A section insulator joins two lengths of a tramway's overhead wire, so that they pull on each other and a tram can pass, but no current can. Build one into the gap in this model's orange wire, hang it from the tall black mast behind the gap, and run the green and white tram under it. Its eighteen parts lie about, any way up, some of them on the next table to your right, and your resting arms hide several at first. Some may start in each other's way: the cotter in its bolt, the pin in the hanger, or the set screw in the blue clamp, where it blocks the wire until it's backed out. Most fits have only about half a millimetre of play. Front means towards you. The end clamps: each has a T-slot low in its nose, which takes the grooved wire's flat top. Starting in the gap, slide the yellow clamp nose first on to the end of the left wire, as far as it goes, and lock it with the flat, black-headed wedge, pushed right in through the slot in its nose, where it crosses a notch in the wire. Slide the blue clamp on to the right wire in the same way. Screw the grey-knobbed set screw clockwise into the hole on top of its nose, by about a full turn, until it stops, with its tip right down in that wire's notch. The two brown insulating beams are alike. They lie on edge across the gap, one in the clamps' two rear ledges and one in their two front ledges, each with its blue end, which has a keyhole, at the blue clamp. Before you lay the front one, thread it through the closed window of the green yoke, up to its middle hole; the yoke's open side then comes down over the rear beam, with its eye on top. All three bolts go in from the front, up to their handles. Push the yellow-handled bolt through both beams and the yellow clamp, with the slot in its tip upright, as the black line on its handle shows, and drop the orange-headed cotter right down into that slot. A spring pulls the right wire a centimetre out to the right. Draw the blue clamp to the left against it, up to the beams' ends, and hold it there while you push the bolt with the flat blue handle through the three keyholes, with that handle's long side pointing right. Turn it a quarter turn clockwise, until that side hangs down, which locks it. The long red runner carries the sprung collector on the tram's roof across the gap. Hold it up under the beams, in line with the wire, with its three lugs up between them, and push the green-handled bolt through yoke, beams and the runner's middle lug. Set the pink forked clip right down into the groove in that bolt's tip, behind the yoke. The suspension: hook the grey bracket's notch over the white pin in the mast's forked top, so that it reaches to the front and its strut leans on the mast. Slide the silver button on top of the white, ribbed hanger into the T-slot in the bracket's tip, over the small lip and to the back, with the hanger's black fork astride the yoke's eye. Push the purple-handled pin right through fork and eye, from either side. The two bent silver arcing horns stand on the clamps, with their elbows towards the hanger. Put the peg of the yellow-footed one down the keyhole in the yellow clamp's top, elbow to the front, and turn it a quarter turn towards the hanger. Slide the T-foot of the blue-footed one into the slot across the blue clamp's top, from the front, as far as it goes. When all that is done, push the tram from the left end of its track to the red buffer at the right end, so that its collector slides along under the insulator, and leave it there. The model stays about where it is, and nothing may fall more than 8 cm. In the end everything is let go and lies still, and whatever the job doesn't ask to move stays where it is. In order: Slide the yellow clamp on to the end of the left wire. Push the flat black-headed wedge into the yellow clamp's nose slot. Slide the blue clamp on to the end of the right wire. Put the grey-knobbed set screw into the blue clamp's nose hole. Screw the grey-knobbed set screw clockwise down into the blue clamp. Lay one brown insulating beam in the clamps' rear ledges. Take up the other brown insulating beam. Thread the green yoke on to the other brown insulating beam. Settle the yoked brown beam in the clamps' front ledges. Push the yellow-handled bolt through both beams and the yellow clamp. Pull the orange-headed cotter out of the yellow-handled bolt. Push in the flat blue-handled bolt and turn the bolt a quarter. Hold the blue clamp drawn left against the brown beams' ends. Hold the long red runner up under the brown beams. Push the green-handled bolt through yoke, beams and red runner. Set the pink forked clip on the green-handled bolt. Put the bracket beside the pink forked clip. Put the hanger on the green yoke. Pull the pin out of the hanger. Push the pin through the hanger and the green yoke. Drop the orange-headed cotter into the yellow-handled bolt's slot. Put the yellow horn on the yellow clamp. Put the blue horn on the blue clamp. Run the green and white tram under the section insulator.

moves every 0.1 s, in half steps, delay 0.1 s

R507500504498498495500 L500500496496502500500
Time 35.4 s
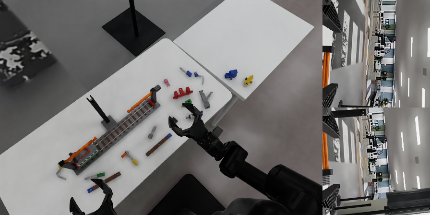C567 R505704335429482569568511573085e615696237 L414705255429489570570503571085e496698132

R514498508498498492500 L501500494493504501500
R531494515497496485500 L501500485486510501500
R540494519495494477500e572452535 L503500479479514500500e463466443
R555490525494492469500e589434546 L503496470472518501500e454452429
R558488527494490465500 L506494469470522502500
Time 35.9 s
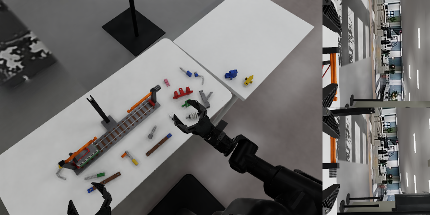C567 R512705338426496567566506575085e625690242 L415705252435498576576511564085e491693124

R563488530492490464500 L505494466470522502500
R563484530492490464500 L503496465467520502500
R563486530493490462500 L503496465467520502500
R563486530495490463500 L505492466470522502500
R564486533495490463500 L503494465470522502500
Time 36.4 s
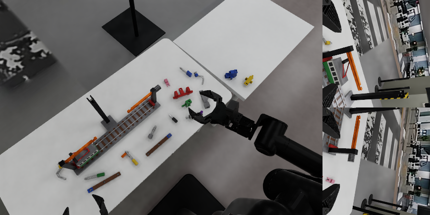C567 R527704345423526559559493580085e642671252 L416706244451522585586526543085e479679110

R566486534492490464500 L501496464467522502500
R565484536492490464500 L500494466467520502500
R567484537495492463500 L500492466469520503500
R564484537495492463500 L500494466469522503500
R564488537492492464500 L499496465469522503500
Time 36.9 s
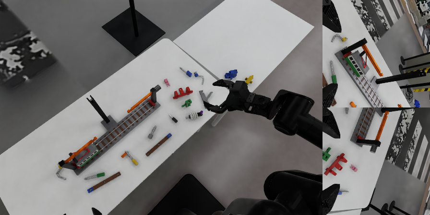C567 R543703352432554549548483586085e647656262 L418706236468546583592534516085e469664104

R564486537492492464500 L499494465469520503500
R567488537492492464500 L500496466467520502500
R566488538492490464500 L501496469467522502500
R564488537492492464500 L499494468469522503500
R563488535492492464500 L500496466470520502500
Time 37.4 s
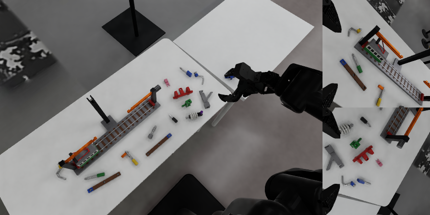C567 R560701360449578538533477592085e646644275 L420706227484569570593535487085e458653104

R561490534491492466500 L500496466470520502500
R538494523495496479500 L497496480483512502500
R533496518494496481500 L495498484485510503500
R539496517492494477500 L501502478479512500500
R536494522495494479500 L500498479479514500500
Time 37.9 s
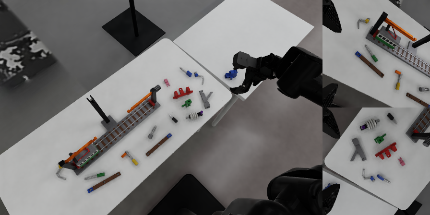C567 R572700366468590530522477595085e643636284 L421706221493582556589531467085e450645107

R521498512498498487500 L498498487488508500500
R518498510497498489500 L497500489490504501500
R518496510497496489500 L500500488490506501500
R517498511497498489500 L499498490490506501500
R514498508498498492500 L500500491491506500500
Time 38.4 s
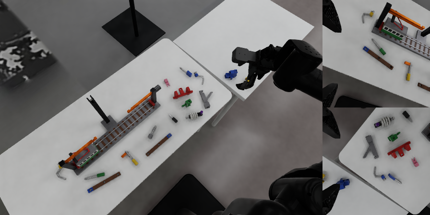C567 R579699369478594526516477596085e640632288 L421706217496588547586527457085e446641109

R512498507498498492500 L498500492493504501500
R509498505 L498500495
R506498506498498495500 L500500496496502500500
R510498508498498495500 L501500494494504499500
R508498507498498495500 L499500493493504501500
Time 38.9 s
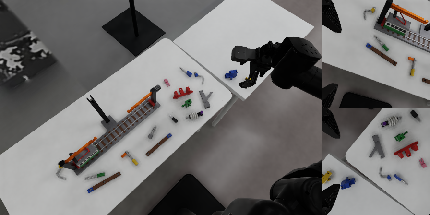C567 R582699370484596524514478597085e639631290 L421706216498590543585524453085e444639111

R505498503 L497500496
hold
hold
hold
hold
R504506505500496496478 L501500503504498497500
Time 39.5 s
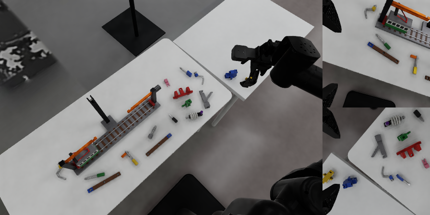C567 R583699371485596523513479597085e638631290 L421706215498591540584524451085e443638112

R510514508501492494478 L501498507506496497500
R520530513501488487480 L502496517510490494500
R532542517502484480487 L505494523515486490500
R539552521500480475500 L505492528519482490500
R543558521500478475500 L503492531522478489500
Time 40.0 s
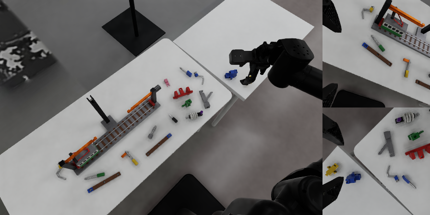C567 R587704375494597525500475597063e637631292 L422705219500588548589522459085e444640111

R530542512498484483500 L504494523514486492500
R533542514499484481500 L502494522514486492500
R538548523502478476500 L504492530520482488500
R531544515501486482500 L504494523515486490500
R533544516501486482500 L504494523514486492500
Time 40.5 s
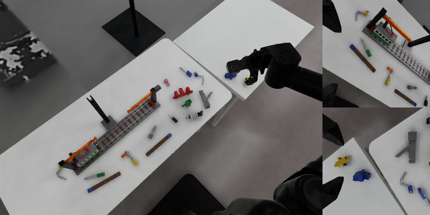C567 R596715380508596526479476595063e635631295 L424704225500580560595518476085e447644110

R538548523502478476500 L504492530519482490500
R532540513499484481500 L506494522514488492500
R532542513499486481500 L505494523515486490500
R539548524501480478500 L506490531520482488500
R529542514500484484500 L505494521515486490500
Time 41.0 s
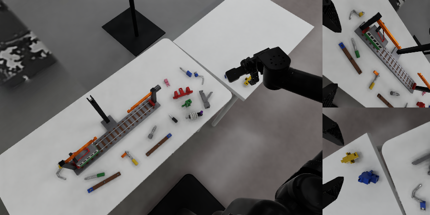C567 R604724386520593530460480590063e632633298 L425702231497572570599513491085e449649109

R535540515501486482500 L505494523514486492500
R538548523502480476500 L504492530519482490500
R531542515499484481500 L506496522516488491500
R533542514499484481500 L507496520514490492500
R539546524502480476500 L505492523514486492500
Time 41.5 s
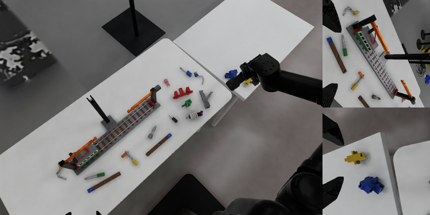C567 R611734391530589534444487582063e628636301 L426701236493562578600505504085e453655108

R532542513501484482500 L506494517511490492500
R528538511501488485500 L505496512507494495500
R530538516501488485500 L502496508506496497500
R527542513499488486500 L502496508505496498500
R521524507499492490500 L502496505
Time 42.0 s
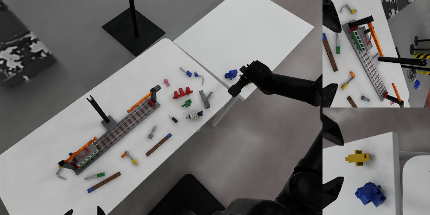C567 R618744396538583541432495573063e623639305 L427701239490557581599500512085e455659108

R515520506499494493500 L503496504
R511520508500496496500 L503496504
R511522506500496496500 L501496503
R511518504500496496500 L501498503
R510516503
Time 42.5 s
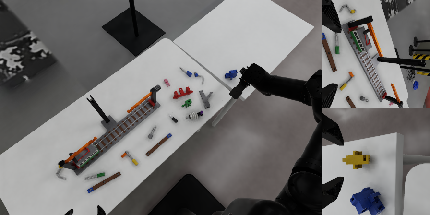C567 R622748398540581543429499570063e620642307 L427701240490557582599500512085e456659108

R507510504500498496500
R505510503
R504514502
R506514501
R504510500
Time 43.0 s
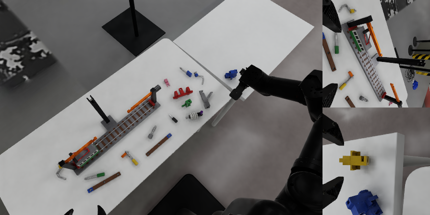C567 R623751399541580543428500569063e618644308 L427700240490556582599500512085e456659108

R503504499
hold
hold
R504512502
R505520503
R509530505
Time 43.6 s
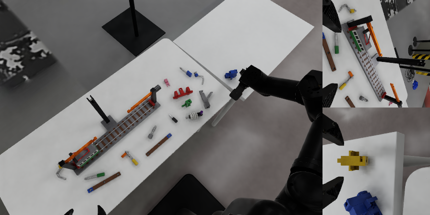C567 R623753399541580543428500569063e617645308 L427700240490556582599500512085e456659108

R511536508
R513534509
R514528508
R511518506
R508512502
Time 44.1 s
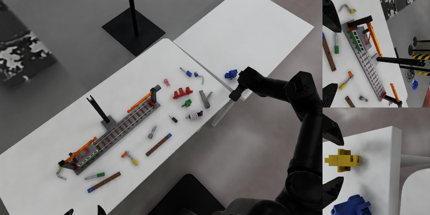C567 R625761401541580543428500569063e611649310 L427700240490556582599500512085e456659108

R504504502500500500460
R503502499500500500460
R500500500500500500460
R500500500500500500460
R500500500500500500460
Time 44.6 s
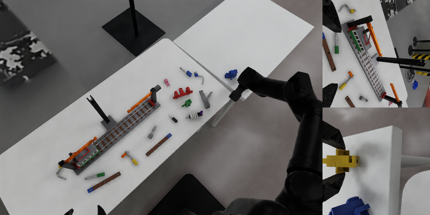C567 R626761402542580543428500569046e610650310 L427700240490556582599500512085e456659108

R500502500500500500460
R500496500
R500490500
R498478499
R501466498
R496458498
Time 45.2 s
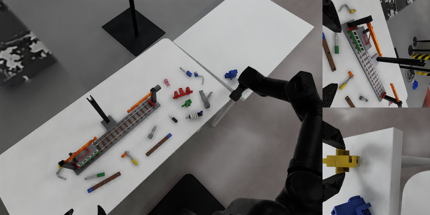C567 R626759401542580543428501569046e612649310 L427700240490556582599500512085e456659108

R493454496
R492460498
R494468499
R495482502
R498492504
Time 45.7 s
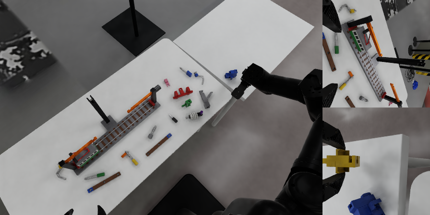C567 R625751400542580543428501569046e618643308 L427700240490556582599500512085e456659108

R498496504
R499496502
R499496502
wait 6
R489498494499500502490 L500500500501500498460
R478496486495500504490 L500500500501500498460
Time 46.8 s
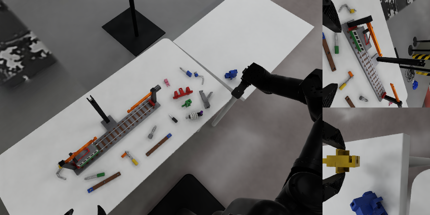C567 R625750400541580543428500569046e618643308 L427700240490556582599500512085e456659108

R457490474492498510490 L500500500500500500463
R442486464489498512490 L502500501500500500472
R452488471492498510490 L502500501500500500488
R448488474492498510490
R444488465489498512490
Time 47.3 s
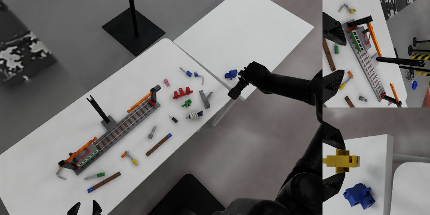C567 R615747393536585538427500569046e622640306 L427700240490556582599499513046e456659108

R434484462488498514490
R455488473492498510490
R454490475492498510490
R447488464490498510490
R434484462489498512490
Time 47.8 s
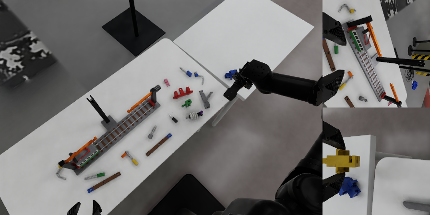C567 R603744385528591530427499568046e625638304 L427700240490556582599499513046e456659108

R454488475492498510490
R455488473492498510490
R449486465490498510490
R433484461488496514490
R454488475492498510490
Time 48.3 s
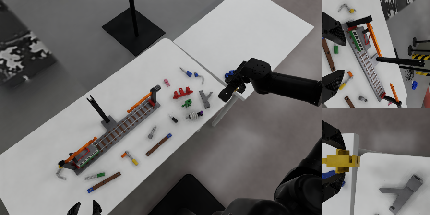C567 R590741377519596522426499568046e626637303 L427700240490556582599499513046e456659108

R459488475492498510490
R449488465490498510490
R435484460489498512490
R455488473492498510490
R455488473492498510490
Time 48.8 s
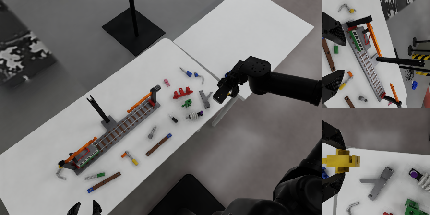C567 R578738369510598514426498567046e626636303 L427700240490556582599499513046e456659108

R446486466490498510490
R435482460489498512490
R454488475493498508490
R455488473492498510490
R446488466489498512490
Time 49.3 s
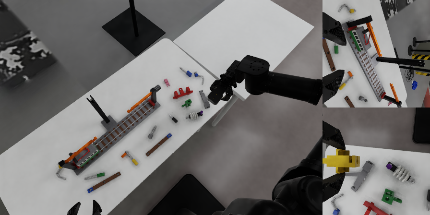C567 R566735361501600507426497567046e625636304 L427700240490556582599499513046e456659108

R434484459489496512490
R455488473493498508490
R455488473493498508490
R446486466490498510490
R432482458488496514490
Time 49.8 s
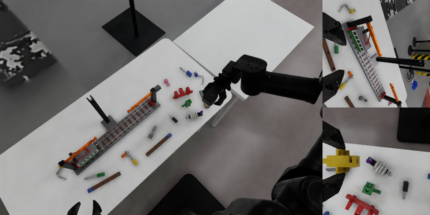C567 R554731353493600498426496567046e624635305 L427700240490556582599499513046e456659108

R455488473492498510490
R457488474493498508490
R446486466492498511490
R432484458490496515490
R457490474493498508490
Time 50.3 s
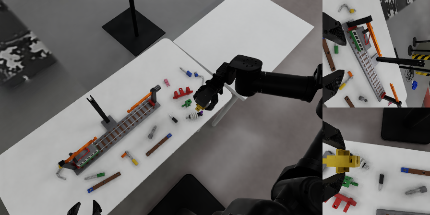C567 R541728344483598489425494566046e621635307 L427700240490556582599499513046e456659108

R457490474492498507490 L504500505499500497500
R447486464490498510490 L509498509498498495500
R435482460489498512490 L508498511498496495500
R458488472492498510490 L505500507
R455488473492498510490 L513500514501496494500
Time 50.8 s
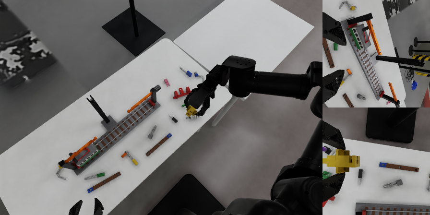C567 R529725336475595481425493566046e617635309 L429700242490557582599496514046e454659109

R447486464490498510490 L523498524501492489500
R435484460489496512490 L528496529500492488500
R458490472493498508490 L519498520499496493500
R459490475493498508490 L522496526500494491500
R446486466490498510490 L533496536501488485500
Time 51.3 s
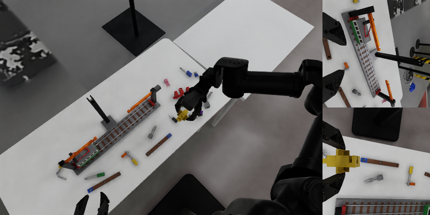C567 R517722329468591474425492565046e613635312 L434699247490558581597488520046e449659113

R435482457488498514490 L540494543501488482500
R458488472492498510490 L528498527500494488500
R460490473493498508490 L528498529501494489500
R448488467490500510490 L533496536501490485500
R437484456489498512490 L542494544502488480500
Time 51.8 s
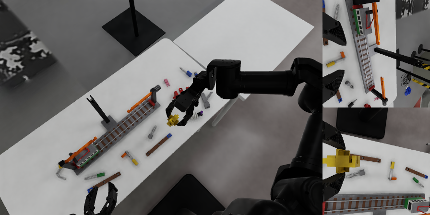C567 R505718321460585466425491566046e608635314 L442699255490559580593476529046e442659120

R460490473493498508490 L528494532502492488500
R458490472492498510490 L530494532502494488500
R448488467489498512490 L532494538501490485500
R437486456489496512490 L543492546503488481500
R458492472492498507490 L528494532502492488500
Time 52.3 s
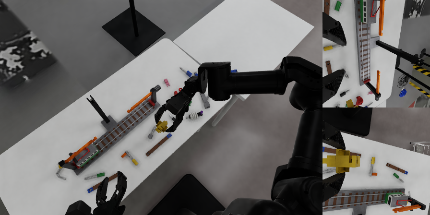C567 R494715313453578459425490566046e603635316 L449698263490559580586465536046e442670130

R459490471491500509490 L531496531501494487500
R448486467490500510490 L531496535501488485500
R438484455489496512490 L544492545502488480500
R459490471492498510490 L529496530501494487500
R463492475492500507490 L533494536503492486500
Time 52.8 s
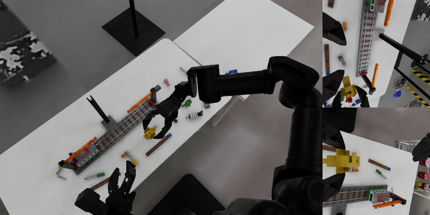C567 R480711304447570452425488565046e595636318 L459696272491560579576453544046e446683144

R453490470491500509490 L541496545502486480500
R454488468492498510490 L548496542502488480500
R470494476494498506490 L534500542501490485500
R478496486495500504490 L526504540501492487500
R482496488495500504490 L525506537500494488500
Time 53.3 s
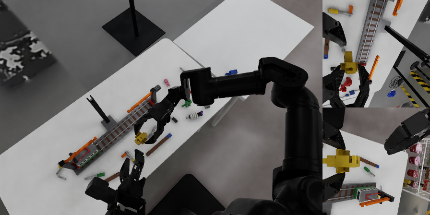C567 R471708298443563448426488566046e589638319 L467695282492560579564442551046e453692156

R489498492 L514504524499494493500
R493500496 L511506522
R495500497 L506508522500498496500e497498514
R496500498 L506510519e494498511
L503508515
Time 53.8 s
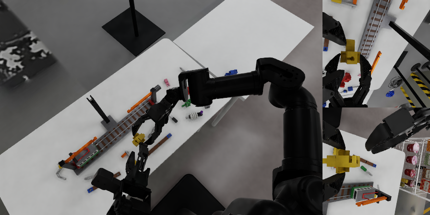C567 R469708297442562447426488566046e588638319 L470697288492561579559439553046e456695163

L504506514501498498500
L501506514
L501508514
L499510511
L501504507
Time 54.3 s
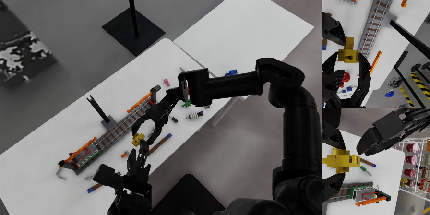C567 R469708297442562447426488566046e588638319 L471699291492561579558439553046e456696165

hold
Le493496501
Le493496501
hold
hold
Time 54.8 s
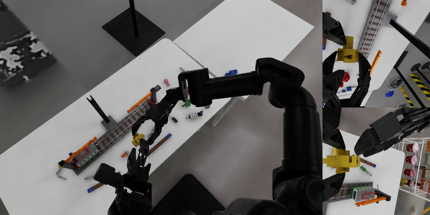C567 R469708297442562447426488566046e588639319 L471699292492561579558438553046e456695166

hold
L499504502
L500510504
L499518511
L500522512499498502500
L502514508
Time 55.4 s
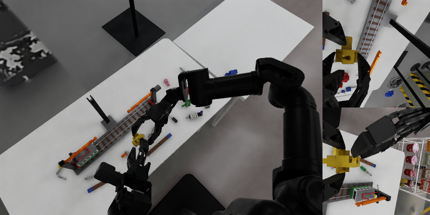C567 R469708297442562447426488566046e588639319 L470701293491560579558439553046e456695166

L504510509
L501512510
L500508509
L501506510
L500506512
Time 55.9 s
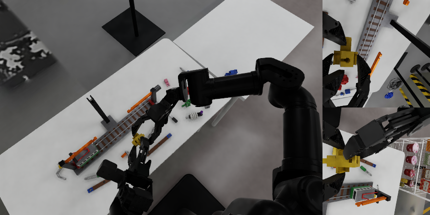C567 R469708297442562447426488566046e588639319 L470704295491561579558439554046e457696167

L501506510
L501504507
L501504507
L500502504500500500460
L501500503500500500460
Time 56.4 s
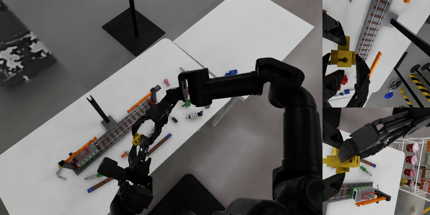C567 R469708297442562447426488566046e588639319 L470705297491561579558439554042e458696168

L502498501500500500461
L500500500500500500473
L500500500500500500473
L500500500500500500473
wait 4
R501500498500500500514
R501500498500500500511
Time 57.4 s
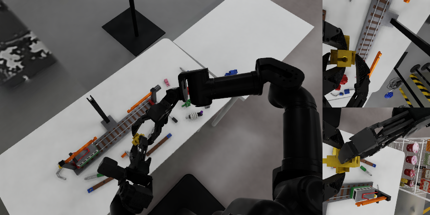C567 R469708297442562447426488566046e588639319 L470705297491561579558439554028e458696168

R500500500500500500510
R500500500500500500505
hold
hold
hold
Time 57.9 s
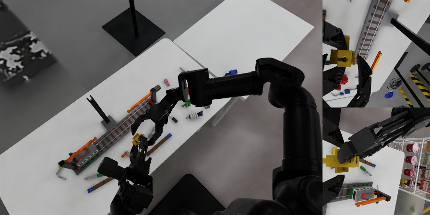C567 R469708297442561446426488566055e588638319 L471705297491561579558439554028e458696168

hold
R504496505
R507492508
R515486515
R518480517
R524474522
R526470523
R522474521
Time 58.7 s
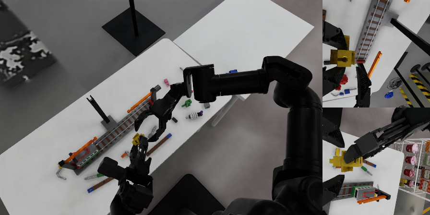C567 R473704300442561446426488566055e592637319 L471705297491561579558439554028e458696168

R518478517
R509488509
R503494504
hold
hold
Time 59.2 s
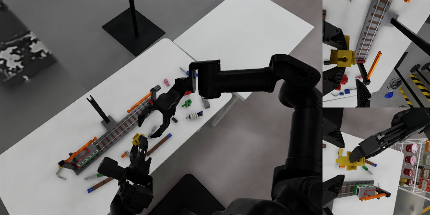C567 R476700303442561447426488566055e596635318 L471705297491561579558439554028e457696169

R505500503500504500500 L491504504496500503490
R511500506498508499500 L484508507493500505490
R523500513497516501500 L469516515485502510490
R532502517497522501500 L460522519479504514490
R541504520496526500500 L443524526474502518490
R544502520494528499500 L437526527473502520490
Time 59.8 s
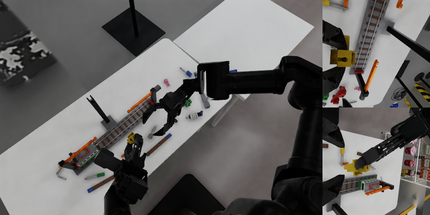C567 R481700306435560454435488575055e603635316 L463709300487569571563451560028e453692176

R533502514496520498500 L456516522483502514490
R532502513496520500500 L457518520481502514490
R536500518496526500500 L450528520472504517490e466448559
R534506517496522498500 L457518520482502513490e466450545
R533502511497520501500 L450518520482502515490
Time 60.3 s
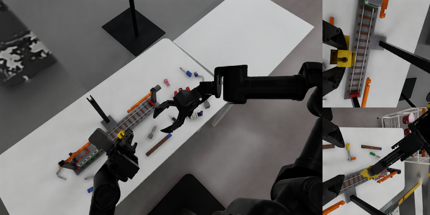C567 R489700312426559467453492588055e616635310 L451715305478580557569472566028e446683190

R539502517496526500500 L447530521474504518490
R533504516496522500500 L455518519479502514490
R532502513496522500500 L458516518484500512490
R542502519496528500500 L450524520482502513490e487444548
R552504526496534500500 L450522525485502510490e486440547
